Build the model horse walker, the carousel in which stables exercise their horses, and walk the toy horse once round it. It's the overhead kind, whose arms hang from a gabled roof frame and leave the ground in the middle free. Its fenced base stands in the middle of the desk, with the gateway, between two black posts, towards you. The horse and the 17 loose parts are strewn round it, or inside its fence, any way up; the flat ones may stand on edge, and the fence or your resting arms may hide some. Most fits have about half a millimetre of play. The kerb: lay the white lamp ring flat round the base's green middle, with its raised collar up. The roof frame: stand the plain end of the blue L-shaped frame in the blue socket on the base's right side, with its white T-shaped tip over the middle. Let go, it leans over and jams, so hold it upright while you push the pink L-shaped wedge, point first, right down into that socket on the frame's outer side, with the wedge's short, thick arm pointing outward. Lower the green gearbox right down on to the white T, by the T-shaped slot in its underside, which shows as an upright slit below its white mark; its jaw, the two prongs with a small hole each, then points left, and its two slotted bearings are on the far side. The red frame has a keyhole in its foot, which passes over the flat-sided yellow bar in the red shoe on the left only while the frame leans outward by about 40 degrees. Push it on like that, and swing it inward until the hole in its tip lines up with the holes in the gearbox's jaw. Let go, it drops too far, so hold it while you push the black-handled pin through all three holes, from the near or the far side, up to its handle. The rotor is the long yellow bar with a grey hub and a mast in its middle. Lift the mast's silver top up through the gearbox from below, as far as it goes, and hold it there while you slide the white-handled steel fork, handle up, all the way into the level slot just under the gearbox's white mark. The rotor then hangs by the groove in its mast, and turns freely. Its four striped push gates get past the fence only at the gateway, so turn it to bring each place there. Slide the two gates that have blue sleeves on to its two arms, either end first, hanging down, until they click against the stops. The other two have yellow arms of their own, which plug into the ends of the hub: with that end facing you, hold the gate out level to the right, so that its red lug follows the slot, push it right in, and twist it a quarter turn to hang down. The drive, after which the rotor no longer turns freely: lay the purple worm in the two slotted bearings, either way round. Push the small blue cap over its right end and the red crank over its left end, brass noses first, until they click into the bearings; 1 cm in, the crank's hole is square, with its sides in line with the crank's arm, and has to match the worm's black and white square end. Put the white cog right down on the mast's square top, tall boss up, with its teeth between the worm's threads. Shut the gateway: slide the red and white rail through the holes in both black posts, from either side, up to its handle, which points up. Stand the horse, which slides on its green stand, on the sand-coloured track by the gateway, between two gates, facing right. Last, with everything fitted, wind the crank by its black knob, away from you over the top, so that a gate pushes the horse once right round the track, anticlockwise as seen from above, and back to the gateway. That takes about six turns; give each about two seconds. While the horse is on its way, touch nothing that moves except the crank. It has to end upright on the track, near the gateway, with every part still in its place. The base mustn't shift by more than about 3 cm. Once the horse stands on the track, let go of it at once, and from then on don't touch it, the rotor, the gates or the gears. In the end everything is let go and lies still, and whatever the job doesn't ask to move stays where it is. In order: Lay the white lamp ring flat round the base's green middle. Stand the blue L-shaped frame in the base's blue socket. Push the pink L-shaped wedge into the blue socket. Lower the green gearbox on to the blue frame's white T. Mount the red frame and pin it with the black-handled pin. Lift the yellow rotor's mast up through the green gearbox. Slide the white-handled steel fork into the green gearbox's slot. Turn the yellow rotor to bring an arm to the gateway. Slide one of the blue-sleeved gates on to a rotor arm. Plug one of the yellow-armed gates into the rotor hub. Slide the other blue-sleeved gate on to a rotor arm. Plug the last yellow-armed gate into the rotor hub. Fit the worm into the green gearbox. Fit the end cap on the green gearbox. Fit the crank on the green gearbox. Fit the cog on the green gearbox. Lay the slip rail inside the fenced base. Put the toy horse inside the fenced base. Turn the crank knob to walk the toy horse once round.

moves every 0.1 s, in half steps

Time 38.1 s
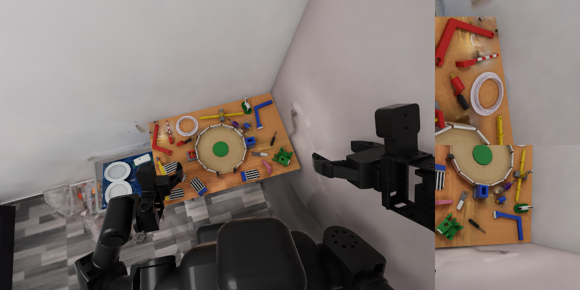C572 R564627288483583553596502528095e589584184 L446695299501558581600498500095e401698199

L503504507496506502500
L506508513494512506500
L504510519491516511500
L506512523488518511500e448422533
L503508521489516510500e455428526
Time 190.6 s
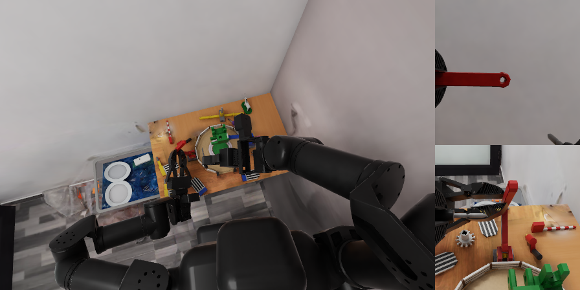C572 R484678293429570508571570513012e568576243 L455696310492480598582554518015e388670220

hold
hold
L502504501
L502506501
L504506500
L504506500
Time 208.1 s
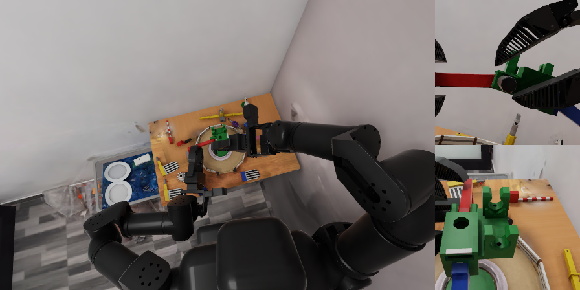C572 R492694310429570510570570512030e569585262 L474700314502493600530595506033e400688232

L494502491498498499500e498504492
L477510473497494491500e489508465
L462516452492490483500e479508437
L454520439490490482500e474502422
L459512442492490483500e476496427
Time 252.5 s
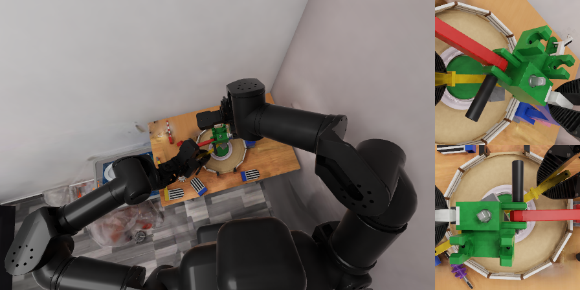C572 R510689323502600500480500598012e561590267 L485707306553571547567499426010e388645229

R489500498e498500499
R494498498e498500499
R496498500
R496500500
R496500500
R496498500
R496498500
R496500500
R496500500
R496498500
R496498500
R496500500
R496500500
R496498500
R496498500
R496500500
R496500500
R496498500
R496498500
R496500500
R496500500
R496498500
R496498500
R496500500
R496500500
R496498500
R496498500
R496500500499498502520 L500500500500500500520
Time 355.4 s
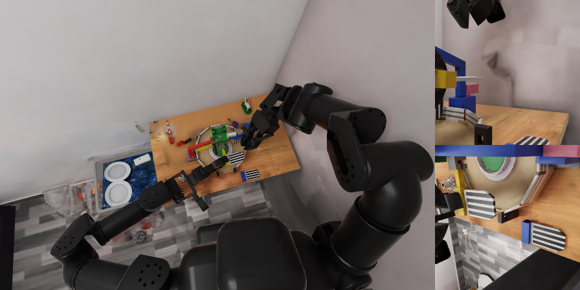C572 R520686308452575455542474413014e568591270 L505707303584506553494600499016e389674220

L498500499490500530490
L498500499493500529490
L498500499493500529490
L498498499490498530490
L498498499490498530490
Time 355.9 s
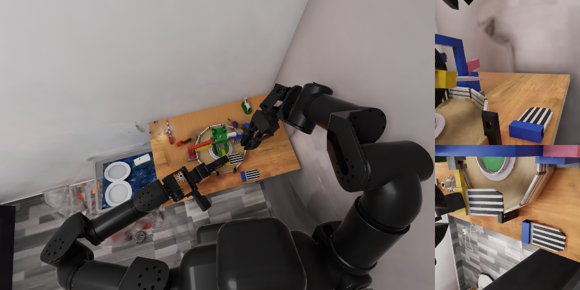C572 R520686308452575455542474413014e568591270 L504708302579534552466594490016e388670221

L498498499493500529490
L500500500493500529490
L502500501490500530490
L502498501490500530490
L500498500492500528490
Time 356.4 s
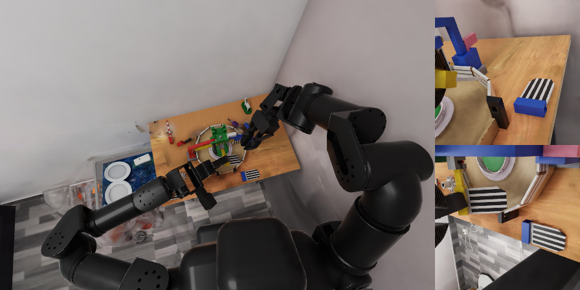C572 R520686308452575455542474413014e568591270 L504708302566558548442580483016e390668229

L500498500492500528490
L500500500490500530490
L500500500492500531490
L502500501493500529490
L502500501492500528490
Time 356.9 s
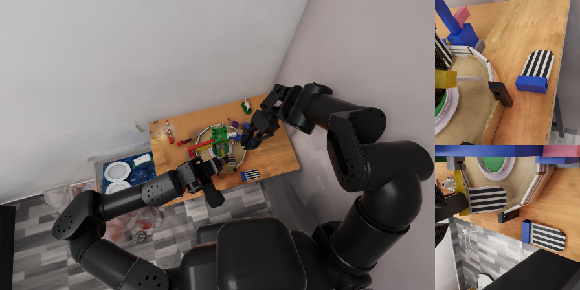C572 R520686308452575455542474413014e568591270 L503708302547578542423559477016e396667242

L502500501490500530490
L501500503490500530490
L501500503492500528490
L499500502493500529490
L499500502492500531490
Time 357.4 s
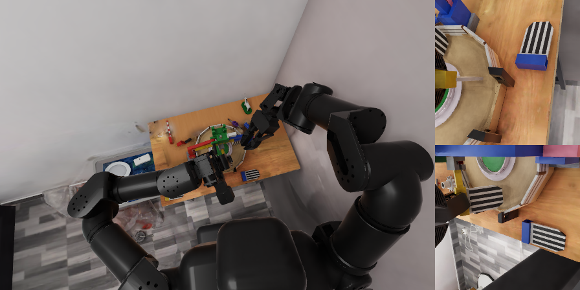C572 R520686308452575455542474413014e568591270 L503708302523591535410534473016e406663256

L501500503490500530490
L501500503490500530490
L499500502492498531490
L499500502492498531490e551440543
L499500502493500526490e545432534
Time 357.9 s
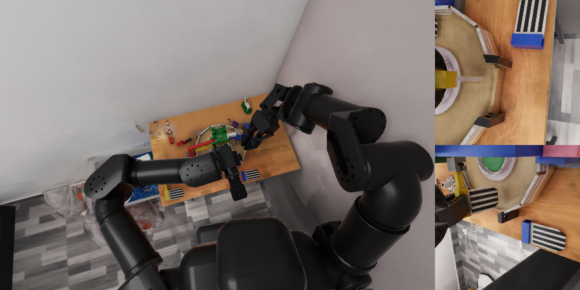C572 R520686308452575455542474413014e568591270 L503708301498596527404506471016e419654268

L494500506495500523490
L497502505497500512490
Le507484504
Le502486501
hold
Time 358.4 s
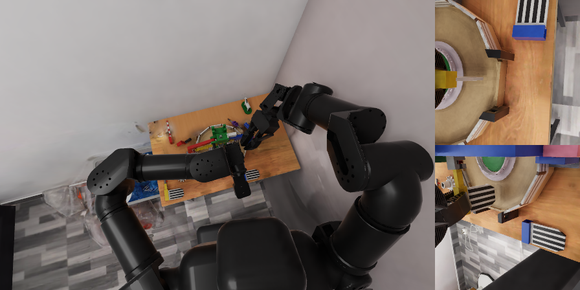C572 R520686308452575455542474413014e568591270 L502708302491596525404498471016e423648271

hold
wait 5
L500500500500500500520
L500500500500500500520
L500500500500500500517
L500500500500500500507
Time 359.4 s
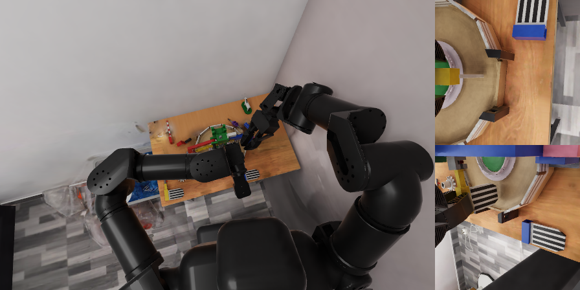C572 R520686308452575455542474413014e568591270 L502708302491596525404498471034e423648271

hold
hold
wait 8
R489488517508500503500e499498497
R457452560524498511500e499496494
R419402603542494520500e495494492
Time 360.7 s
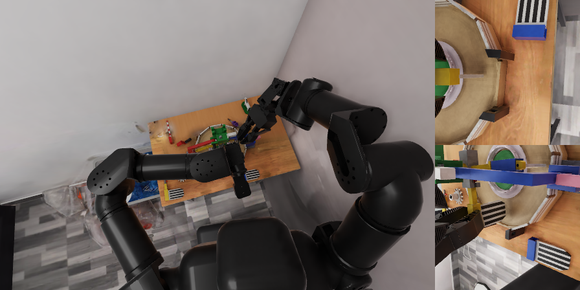C572 R517683313450576460542481411014e568591269 L502708302491596525404498471034e423648271

R399366616552494526500e495492490
R405360598548494526500e495492490
R436396559531496518500e497496493
R473454523513498509500e498498496
R495490504
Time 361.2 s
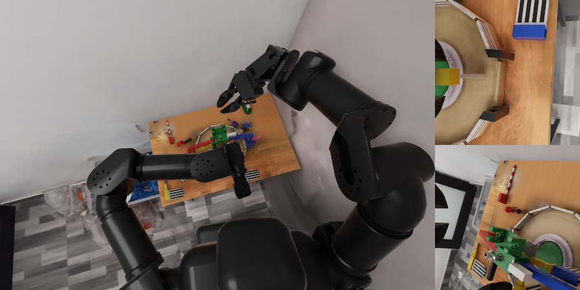C572 R498657332437576482546518413014e567589268 L502708302491596525404498471034e423648271

hold
hold
hold
L502480494
L503458488
L496434476500494496500e490438489
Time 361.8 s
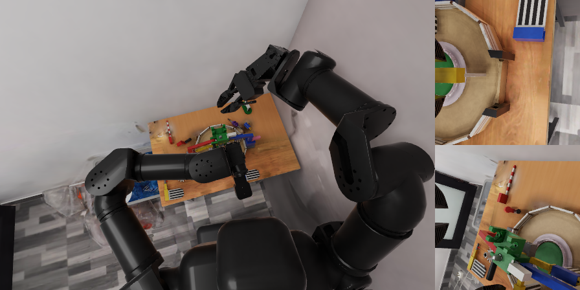C572 R498657332437576482546518413014e567589268 L502703299491597524405499470034e423645270

L487424468501486491500e476424478
L471432472501478487472
L467450469499472483472
L468462472498470482479e452468460
L472468473498472482494e456464457
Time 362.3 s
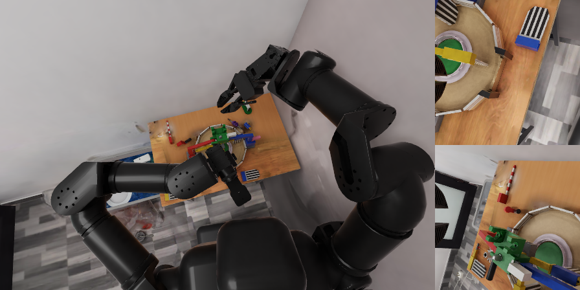C572 R498657332437576482546518413014e567589268 L496690292500598521415511449004e413634262

L473470480499470483500
L475476479499470480500
L479478481499472480500
L479482481498472482500e468494465
L482484484496470481500e473494468
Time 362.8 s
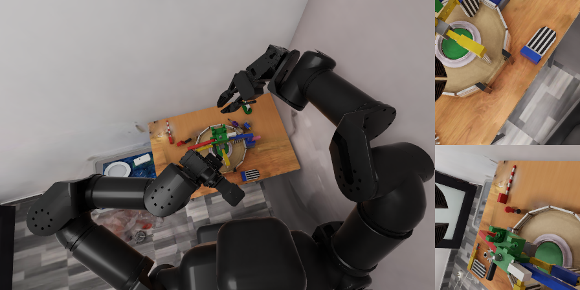C572 R498657332437576482546518413014e567589268 L491684287511597520435522427002e404633254

L482482488499470480500
L486486489499470480500
L487490487498470482500
L488492490498472482500
L489494491499472480500
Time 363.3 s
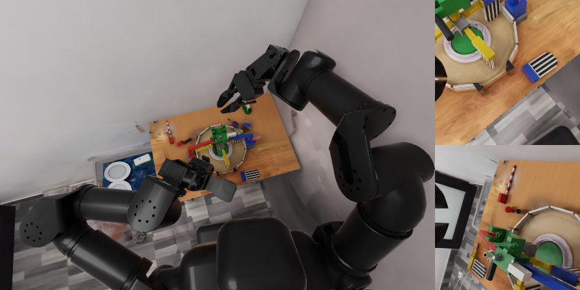C572 R498657332437576482546518413014e567589268 L487681284521595522460529413002e400636249

L490498493497470479500
L493500493496470481500
L493502496496470481500e501530506
L498502496497472479500e494496491
L499500502499472480500
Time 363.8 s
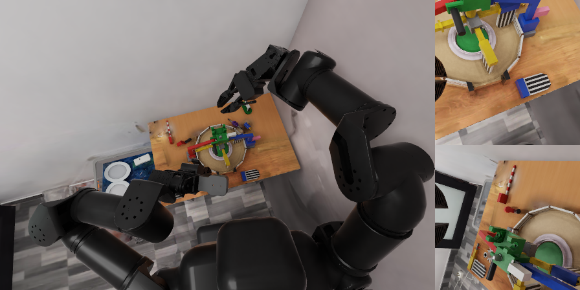C572 R498657332437576482546518413014e567589268 L486683283532591527491531405002e399642249

L496496507498466477500
L496500507496462476500
L497502508496460476500e477480459
L498508511495460475500e470476447
L496512514495460475500e469486444
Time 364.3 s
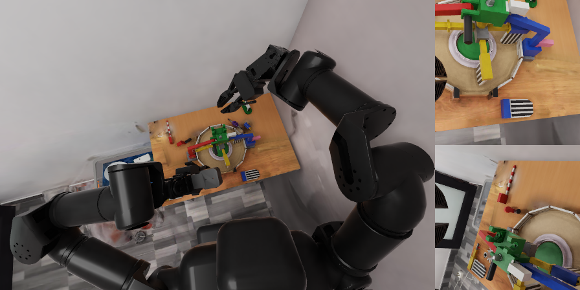C572 R498657332437576482546518413014e567589268 L487684285540585536525527407002e394638241

L496518514494466480500
L502522511496470481500
L504524512496470481500
L505530508495472482500
L504522505495482490500
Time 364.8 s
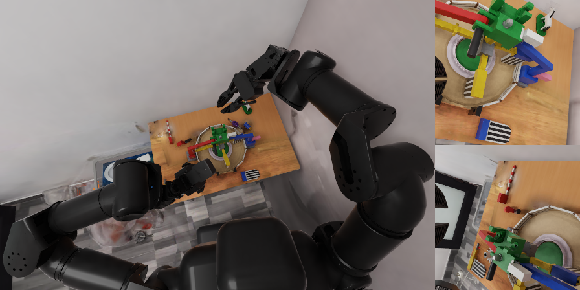C572 R498657332437576482546518413014e567589268 L488689289543578545552519417002e390641234

L505522503495484490500
L508520510497480486500
L506524506496482488500
L507524507496484488500
L508526510496482488500
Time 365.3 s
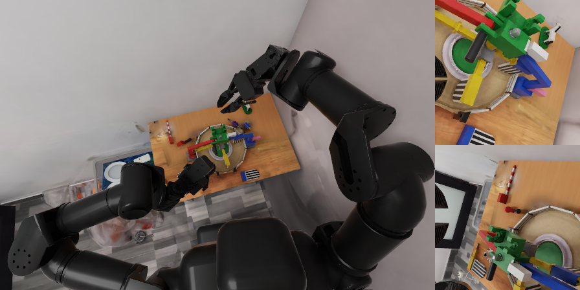C572 R498657332437576482546518413014e567589268 L490693292544574551567511426002e389646233

L508528510496482488500
L507522504495488492500
L508522505497490493500
L512522510497490493500
L513526509497490493500
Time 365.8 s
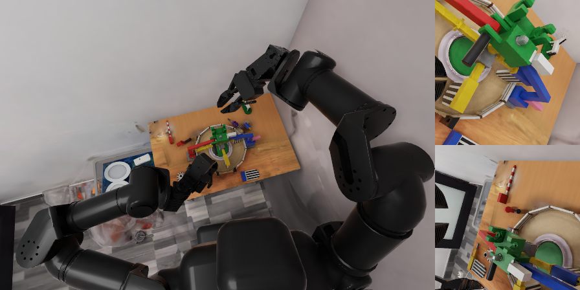C572 R498657332437576482546518413014e567589268 L492698295543572554575505435002e389650234

L513524513497490493500
L512526510497490493500
L508520510499492494500
L509520508
L511522512498498499500
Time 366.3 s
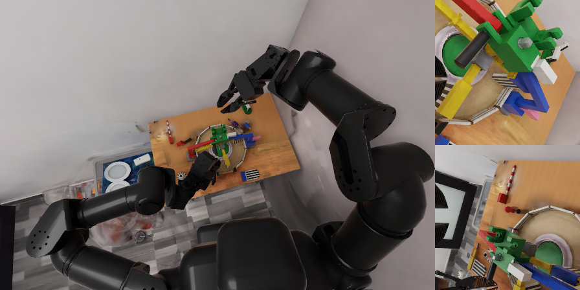C572 R498657332437576482546518413014e567589268 L495703299542571557579501439002e391654236

L512524515
L512524515499498497500
L508516510
L509510501497492498500
L512502500498486499500
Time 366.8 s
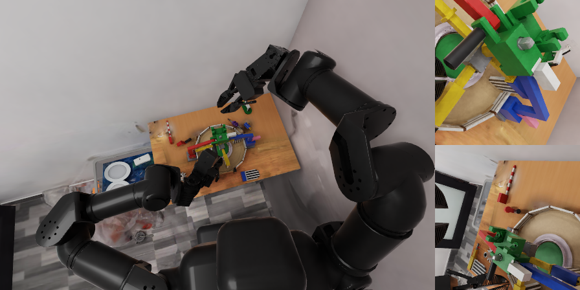C572 R498657332437576482546518413014e567589268 L497707302540570559583501444002e393657240

L514502497498484499500
L516502494498484499500
L522504495497488501500
L530504498497492501500
L530502505500492500500
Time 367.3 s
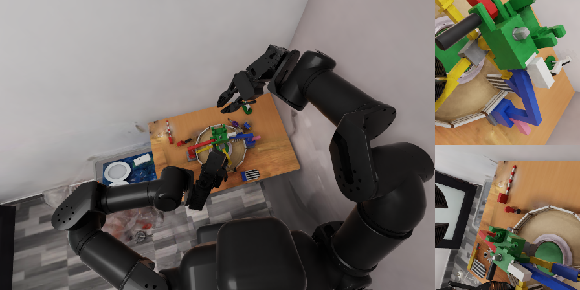C572 R498657332437576482546518413014e567589268 L502707302532571563589501454002e399660248

L522504502
L521504504498494499500
L523502512499490502500
L527502513499492502500
L522504510498494499500e525492528
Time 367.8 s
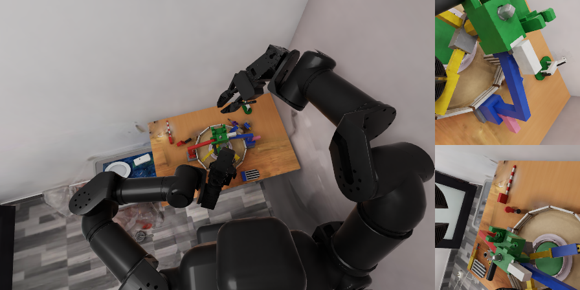C572 R498657332437576482546518413014e567589268 L508707305528571565592501460002e406662256

L517504514498492499500e524488525
L517502518499492502500
L519502519499492502500
L517502518500492500500
L512502518500492500500
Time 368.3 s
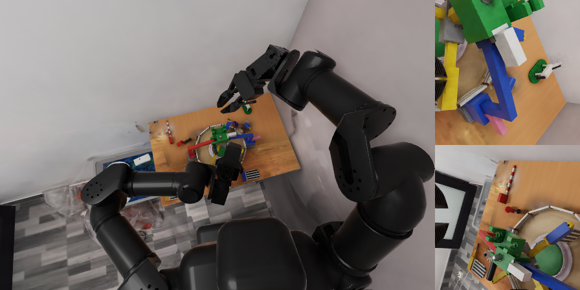C572 R498657332437576482546518413014e567589268 L512707309523571567594502466002e413661262

L511504516499494502500e519478519
L509502515497494501500e517470518
L505500518500494500500
L505500515
L504502512500496500500
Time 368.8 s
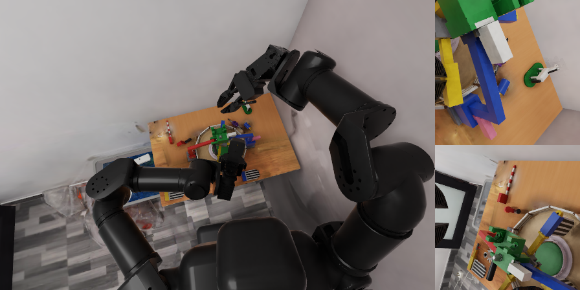C572 R498657332437576482546518413014e567589268 L515707313520571567596502471002e417658266

L503502509e512476510
L502502508499496502500e510470511
L500500512
L501500510500496500500
L499502509
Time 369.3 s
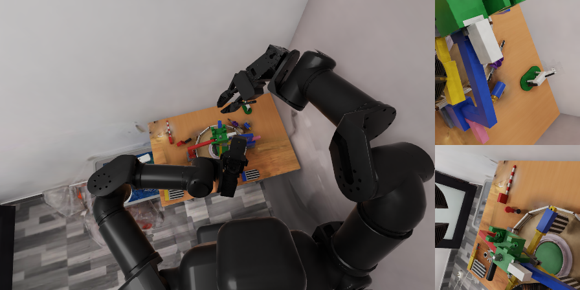C572 R498657332437576482546518413014e567589268 L515707315517571568596502473002e419654268

L500502507498496499500e507476507
L502502508e509468508
L500498507
L500500507499498502500
L500502507500496500500
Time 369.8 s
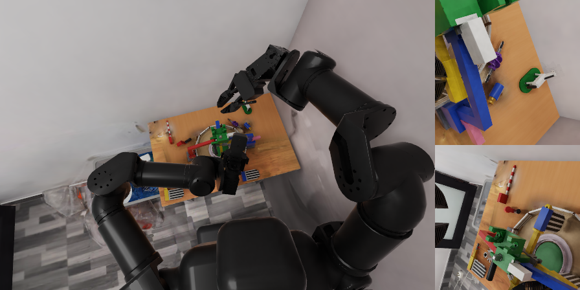C572 R498657332437576482546518413014e567589268 L515707317516572567597502475002e420651269

L500500507
L500502507e508474505
L500502507499498502500e512468508
L499500509501496503500
L500500507
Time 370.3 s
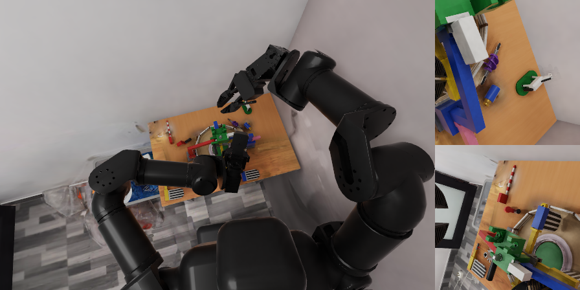C572 R498657332437576482546518413014e567589268 L516707319514572568597502477002e422647270

L500502504
Le504482500
Le504482500
hold
hold
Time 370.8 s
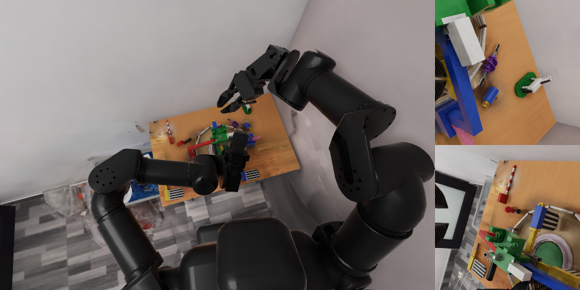C572 R498657332437576482546518413014e567589268 L516707319514572568597503478002e423644270

hold
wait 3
L498484484
L493468470
L493462467501510503500
L496468466500520507500e483446482
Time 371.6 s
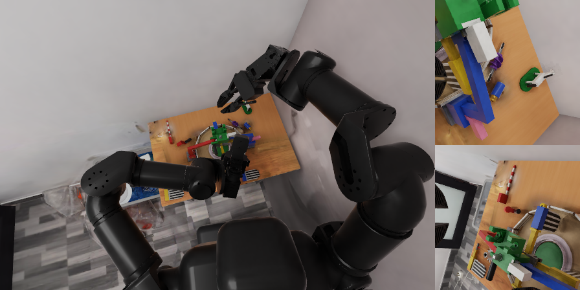C572 R498657332437576482546518413014e567589268 L515703313516573566596504472002e421641269

L500482478500526512500e488442482
L499496490500532514500
L498504496500532514532
L497502498500530514532
L499502497500530514524
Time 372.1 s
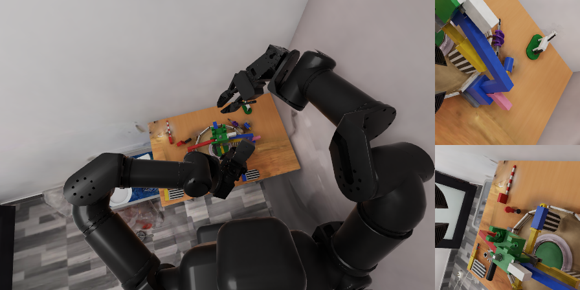C572 R498657332437576482546518413014e567589268 L517703308526577559582514445028e419631265

L499502497500532514509
L499504497499532513500
L501504498500532514500
L502504497500532514500
L503504495500532514500
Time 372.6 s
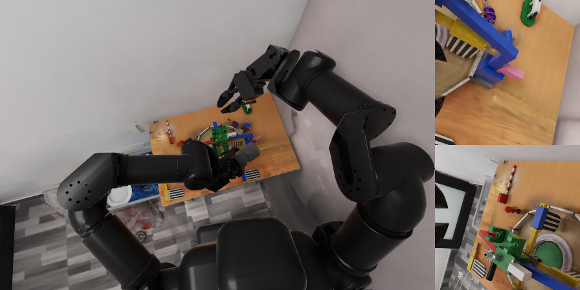C572 R498657332437576482546518413014e567589268 L518705305533581549561521424034e420625264

L502502497500532514500
L503502495499532513500
L505502496499532513500
L505502496501532513500
L505502496501532513500
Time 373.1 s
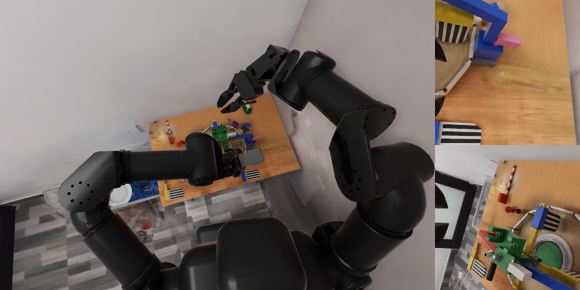C572 R498657332437576482546518413014e567589268 L519707302536586537532526409034e424621265

L504504493500532514500
L504504493500532514500
L504504493499532513500
L504504493499532513500
L504504493500532514500
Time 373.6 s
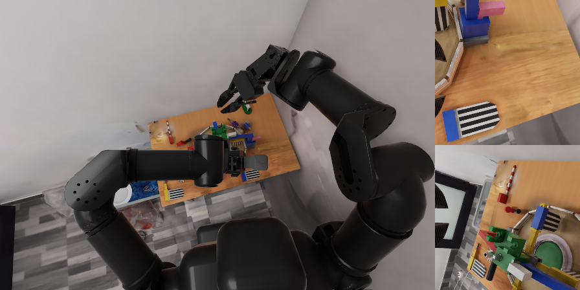C572 R498657332437576482546518413014e567589268 L520709299533591523495526404034e429619266

L503506492500532514500
L503506492499532513500e513498506
L504506491499534513500e513498506
L507508490499534513500
L504508491499532513500
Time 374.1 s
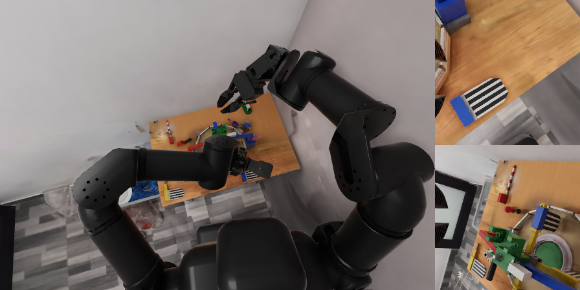C572 R498657332437576482546518413014e567589268 L521710296527596512462522410034e433616267

L502506494499532513500
L503506495499532513500
L503506495500532514500
L503506495500532514500
L503506495499532513500e517508511
